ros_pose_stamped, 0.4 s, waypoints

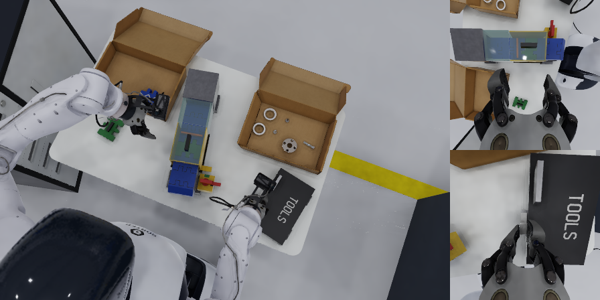R 365 -245 63, 55 -12 -82, -19 -98 1, 14. L 431 131 269, 11 -55 -83, -98 -20 0, 74. Camera 174 -186 1321, 24 9 -97, 36 -93 1
right_pose: {position: {x: 0.3652, y: -0.2453, z: 0.0632}, orientation: {x: 0.951, y: -0.091, z: 0.295, w: 0.035}}
right_gripper: {position: 0.0143}
left_pose: {position: {x: 0.4305, y: 0.1312, z: 0.2687}, orientation: {x: 0.741, y: -0.603, z: 0.227, w: 0.187}}
left_gripper: {position: 0.0739}

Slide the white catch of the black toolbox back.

right_pose: {position: {x: 0.3663, y: -0.2358, z: 0.0632}, orientation: {x: 0.952, y: -0.083, z: 0.294, w: 0.027}}
right_gripper: {position: 0.0000}
left_pose: {position: {x: 0.4305, y: 0.1313, z: 0.2687}, orientation: {x: 0.741, y: -0.604, z: 0.228, w: 0.187}}
left_gripper: {position: 0.0745}
